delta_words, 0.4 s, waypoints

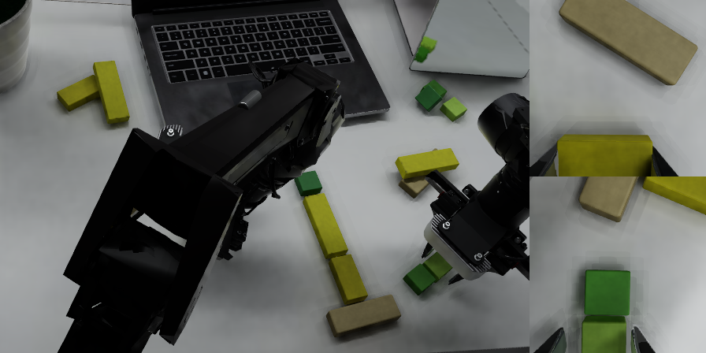R 352 685 359, -32 91 -28, -66 0 76, 42. L 53 687 399, -41 91 6, 14 -1 99, 55. Camera 708, 16 82 55, 98 -19 0

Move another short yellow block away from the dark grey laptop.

R left 3 down 8 away 1 tipaway 0 close 3 L down 6 tipaway 0 open 15
